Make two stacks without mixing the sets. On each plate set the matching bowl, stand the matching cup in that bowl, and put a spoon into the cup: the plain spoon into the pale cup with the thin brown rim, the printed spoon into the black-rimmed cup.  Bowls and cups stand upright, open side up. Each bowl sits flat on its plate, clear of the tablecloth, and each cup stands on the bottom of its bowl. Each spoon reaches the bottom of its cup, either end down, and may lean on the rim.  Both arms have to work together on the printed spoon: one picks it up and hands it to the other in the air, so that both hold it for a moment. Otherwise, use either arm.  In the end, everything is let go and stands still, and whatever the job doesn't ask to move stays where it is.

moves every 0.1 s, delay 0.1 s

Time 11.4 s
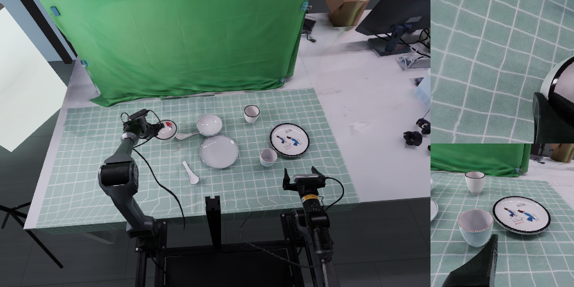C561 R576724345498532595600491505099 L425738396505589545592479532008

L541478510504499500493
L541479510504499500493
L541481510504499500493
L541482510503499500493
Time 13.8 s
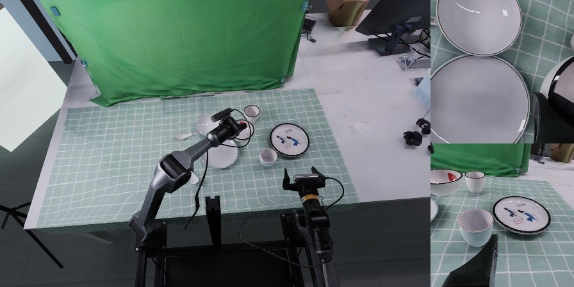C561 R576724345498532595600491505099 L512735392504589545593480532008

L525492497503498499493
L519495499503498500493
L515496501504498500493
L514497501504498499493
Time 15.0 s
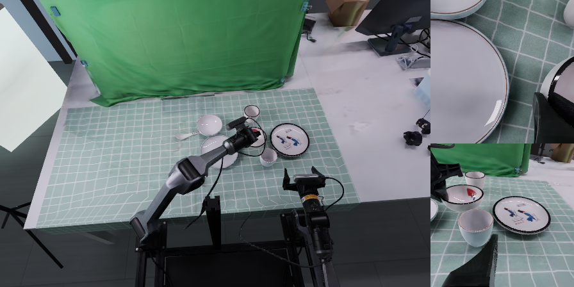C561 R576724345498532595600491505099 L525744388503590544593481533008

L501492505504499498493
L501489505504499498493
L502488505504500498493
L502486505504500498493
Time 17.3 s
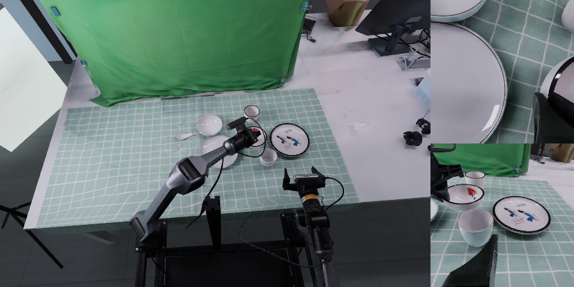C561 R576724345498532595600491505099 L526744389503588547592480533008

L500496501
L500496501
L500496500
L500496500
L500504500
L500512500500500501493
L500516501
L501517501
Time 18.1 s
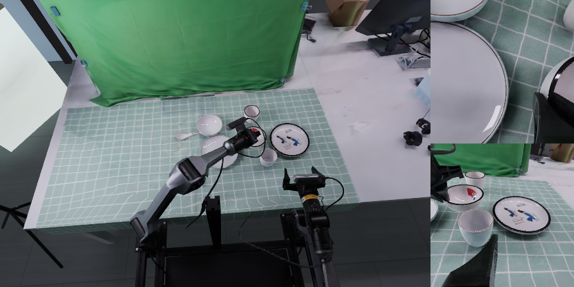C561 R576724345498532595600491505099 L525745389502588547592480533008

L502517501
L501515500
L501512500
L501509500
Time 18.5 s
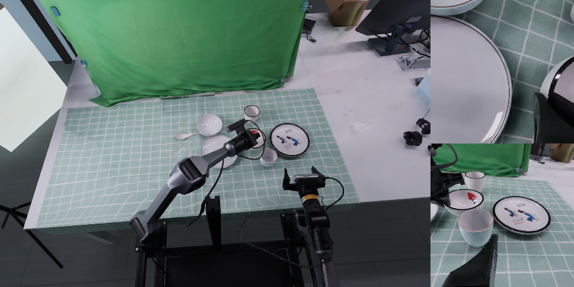C561 R576724345498532595600491505099 L525748389502588547592480533008

L502507500
L501505500
L501505500501501500523
L501505500500501500523
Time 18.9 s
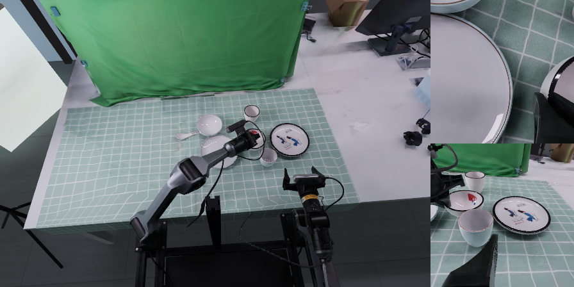C561 R576724345498532595600491505099 L525749389502588547592480533011

L501505500500501500515
L499506498
L499506498
L499506498
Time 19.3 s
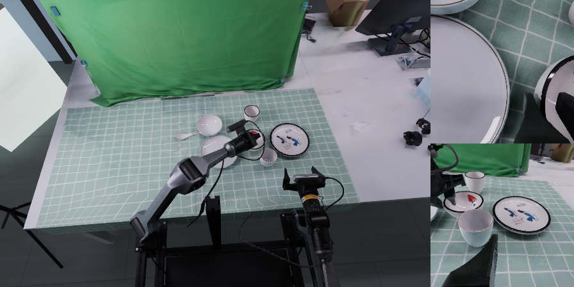C561 R576724345498532595600491505099 L526749390503587549592479533029

L498506498
L498498494
L498490490
L491480489497497500500
L483475489495494500500
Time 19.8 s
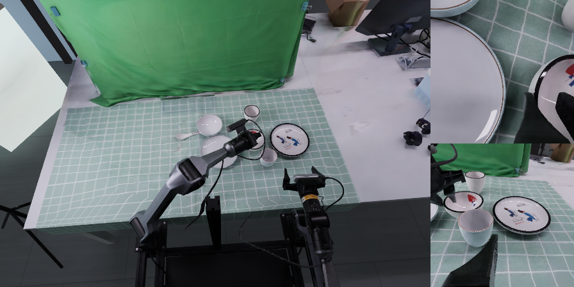C561 R576724345498532595600491505099 L527745390505587550592477532029

L469482495494491500500
L461490502493490498500
L456497508493489498500
L453503510492488498511
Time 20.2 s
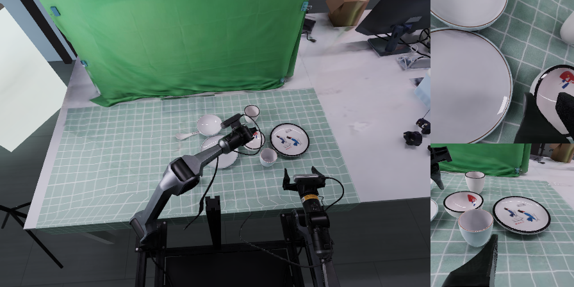C561 R576724345498532595600491505099 L519736389502588548589476540029

L453504509492488497511
L455504507492489497505
L455503506492489497500
L455503506492489497500
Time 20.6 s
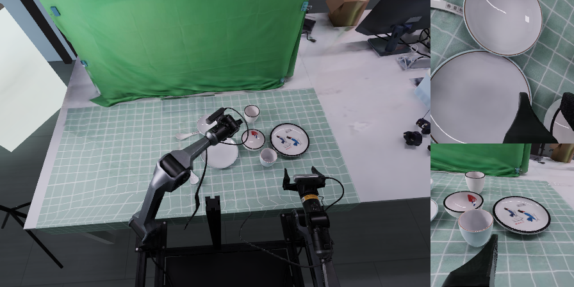C561 R576724345498532595600491505099 L505734394499590543581476553039

L455503505492490497500
L454505503492490497500
L454506502492490497500
L457507501492491498500
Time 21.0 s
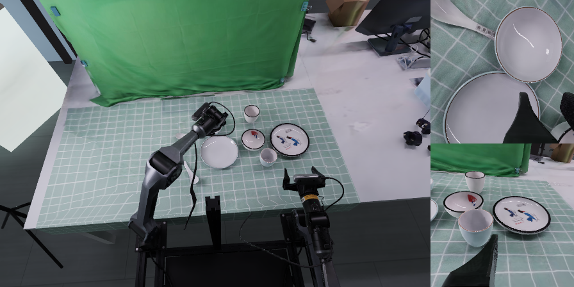C561 R576724345498532595600491505099 L491732398498592539573475564039

L470508499493494499500
L477514498494495499500
L481519498494496499500
L483521499494496498500
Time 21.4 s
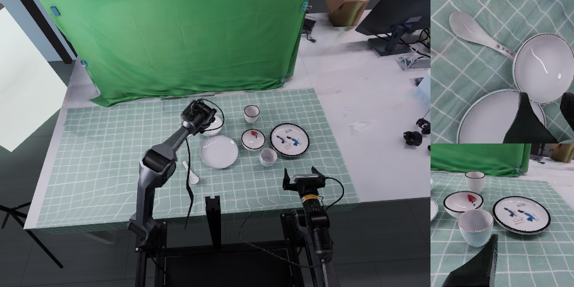C561 R576724345498532595600491505099 L481732400496593536567476570039

L487518500495497498500
L492518501496498498500
L496520500496499499500
L498522499497500500500
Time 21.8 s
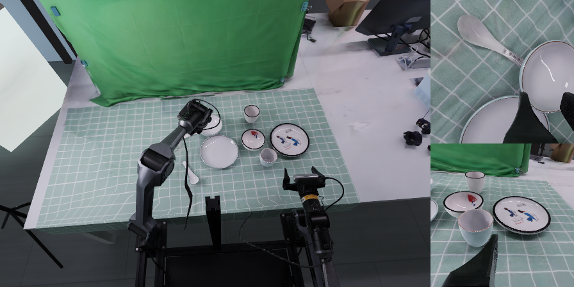C561 R576724345498532595600491505099 L477734401497594534564476573039

L498524499496500500500
L498524499496500500500
L497523499496500500500
L496521498496500500500
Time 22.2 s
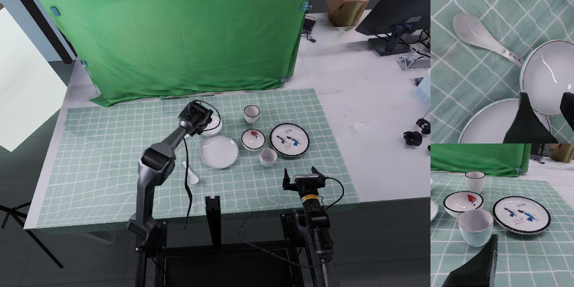C561 R576724345498532595600491505099 L478737402497594534564476573039

L496519498496499500500
L497516497496499500500
L497515497496499500500
L497514497496500500500
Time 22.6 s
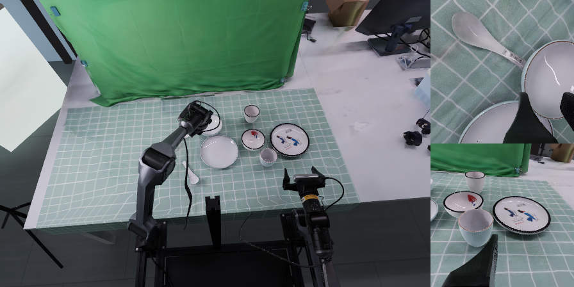C561 R576724345498532595600491505099 L478738402497594534564476573039

L497514497496500500500
L497514497496500500500
L497514497496499500500
L497514497496499500500
L497514497497499500500
L497514497497500500500
L498514497496500500500
L497513497496500500500
L497512496496499500500
L497512496496499500500
L497512497496499500500
L497512497496500500500
L497512497496500500500
L497512496496499500500
L497512496496499500500
L497512496496499500500
L497512496496500500500
L497513496496500500500
L498511497497500500500
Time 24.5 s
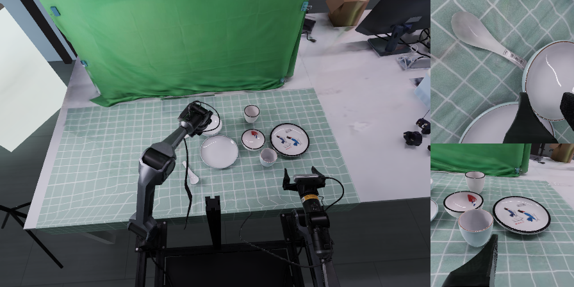C561 R576724345498532595600491505099 L477739402497594533564476573039

L498511497497500500500
L498511497497500500500
L499511498
L499511499499500500500
L497520499498499500500
L496529499497499500500
L496533500496499500500
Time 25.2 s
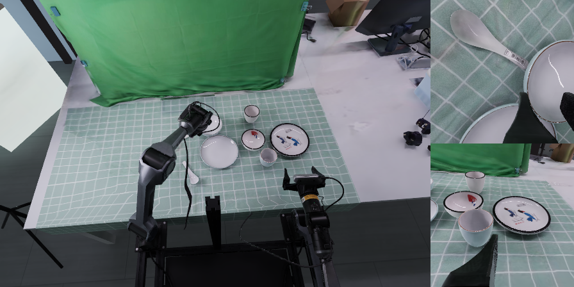C561 R576724345498532595600491505099 L477741402497594533564476573039

L495534501497499500500
L496530501
L497525502
L497521501
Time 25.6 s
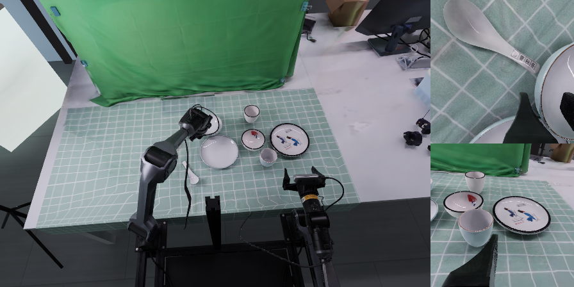C561 R576724345498532595600491505099 L477749403497595532564477574039

L496518501
L496516500
L496514499
L496512498
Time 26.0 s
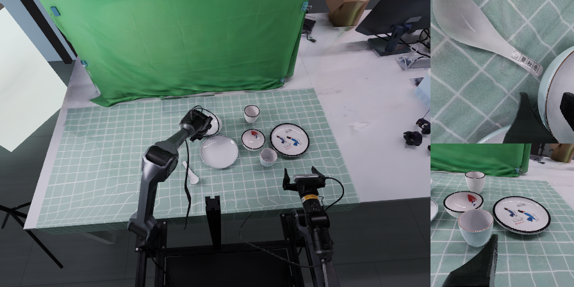C561 R576724345498532595600491505099 L477752404498595532564477574039

L496510498
L496510498498499501460
L496510498498499501460
L496509498498500501476
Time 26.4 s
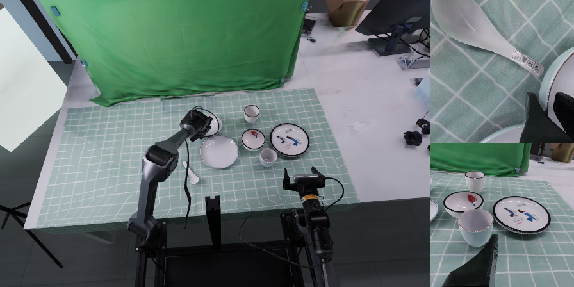C561 R576724345498532595600491505099 L477752404498595532563477574014

L496509498498500501495
L496509498498500501495
L496508498498500501495
L496500498
L496492498
L498480493
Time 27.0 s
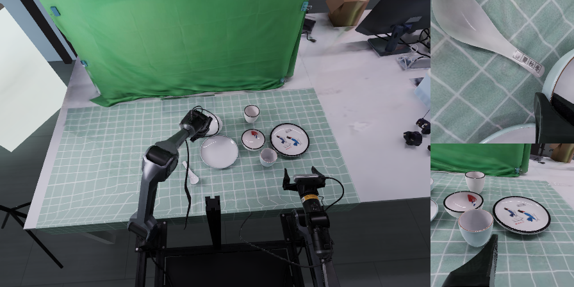C561 R576724345498532595600491505099 L477752404497595531563477574005

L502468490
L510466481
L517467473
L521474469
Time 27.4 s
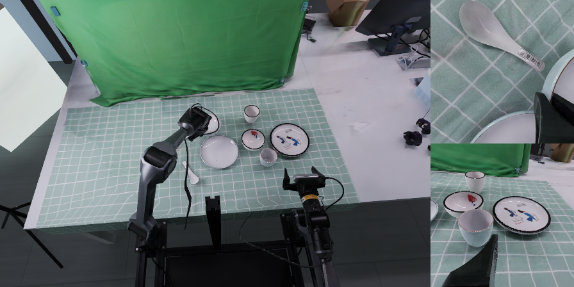C561 R576724345498532595600491505099 L477744400495595530563480575002

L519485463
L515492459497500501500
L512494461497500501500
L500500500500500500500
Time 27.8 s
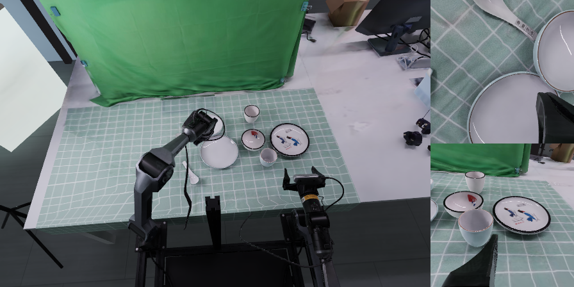C561 R576724345498532595600491505099 L484737389498595532563476574000

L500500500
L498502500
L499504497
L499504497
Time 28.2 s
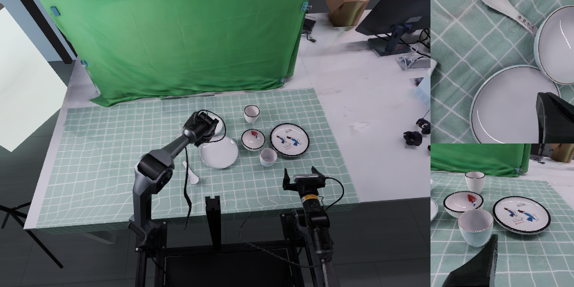C561 R576724345498532595600491505099 L484735388498595532562476574000

L499504497
R500498501497500500500 L495503502498501501500
R500496503494500501500 L490503508497501501500
R499493507490501501460 L483502519496501501540
R499491510486501501460 L477503527495500501540
R498491517482502501460 L478511525494500501528
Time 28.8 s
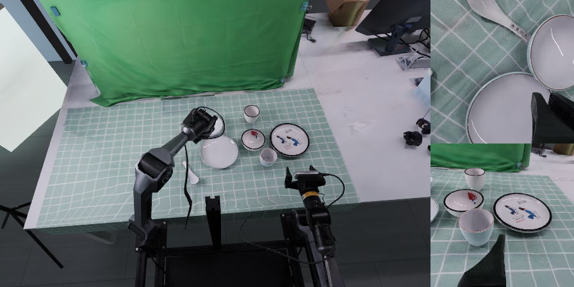C561 R576723346498538592600493505074 L482734393499594533563475573021

R497492522480502501476 L482517520495501501508
R495495527479502502489 L490522512495501501500
R493497529479503504500 L496523507496501500500
R489497529479503507500 L499519504
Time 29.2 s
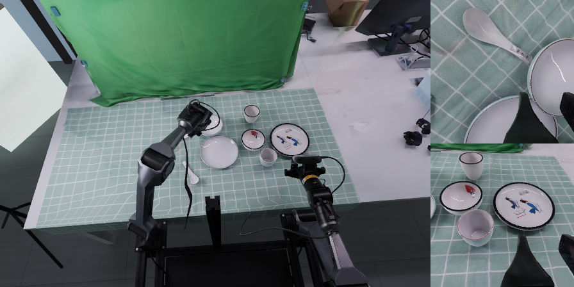C561 R575720354499558582600495504041 L477738400496596529564480575039

R487496528479504508500 L501516503
R482496527479504510500 L501512502
R480497527480504511500 L500510500
R476501528479504511500 L499509499
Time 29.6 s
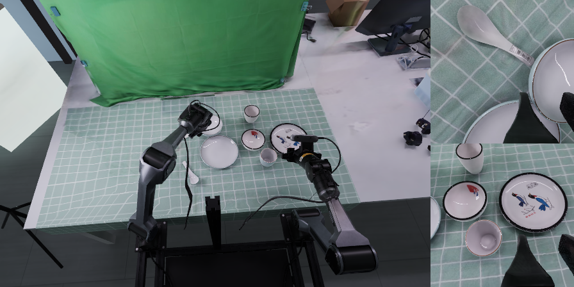C561 R573718363497572569600503501041 L477741401497596529564480574039

R474505529479504510500 L499508499
R473512529479504508500 L499508499
R473517529480504507500 L499508499
R478514522485503506500 L499508499
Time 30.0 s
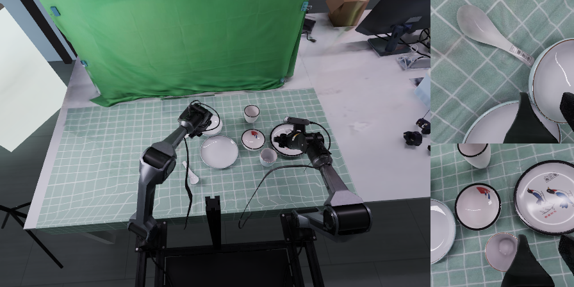C561 R565720375490587549599515493041 L477741401497596529564480574039

R479518519486503505500 L499508499
R478522519486503504500 L499508499
R477524519486503504500 L499507499
R484517512490502503500 L499504499
